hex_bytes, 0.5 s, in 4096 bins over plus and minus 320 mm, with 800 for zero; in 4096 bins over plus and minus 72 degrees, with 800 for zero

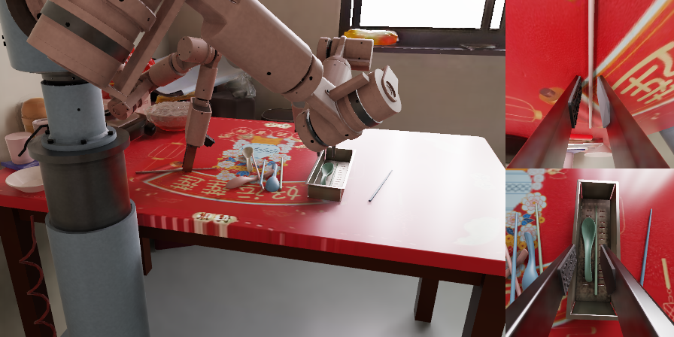R 190 396 1073, 15 84 52, 96 -1 -26, 30. L -185 478 1169, -25 97 -4, 16 0 -99, 19. Camera 493, 0 38 92, 100 0 0

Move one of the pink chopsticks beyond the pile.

800800800800800800A207F68007E0800800800FFF
